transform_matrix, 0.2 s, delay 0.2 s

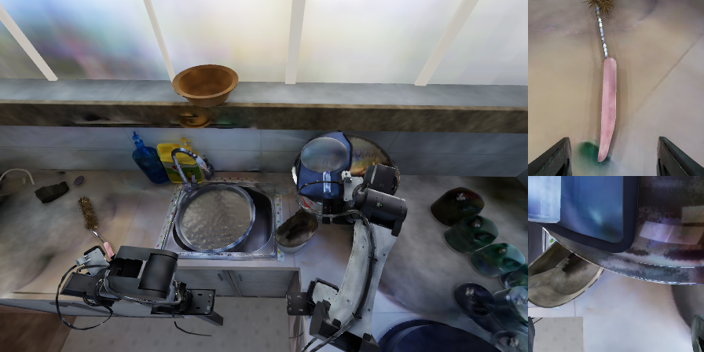R 196 -273 314, 47 2 -88, 0 -100 -2, 98. L 112 516 70, 63 55 -55, 67 -74 3, 54. Camera -122 -49 887, 62 1 -79, 2 -100 0
right matrix: 0.884 -0.003 0.467 0.196 -0.012 -1.000 0.018 -0.273 0.467 -0.021 -0.884 0.314; gripper: 0.098
left matrix: 0.394 0.668 0.631 0.112 0.385 -0.743 0.547 0.516 0.834 0.027 -0.550 0.070; gripper: 0.054

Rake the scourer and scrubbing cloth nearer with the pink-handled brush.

right matrix: 0.884 -0.003 0.467 0.196 -0.013 -1.000 0.017 -0.273 0.467 -0.021 -0.884 0.314
left matrix: 0.392 0.670 0.630 0.112 0.380 -0.742 0.553 0.520 0.838 0.022 -0.545 0.074; gripper: 0.055
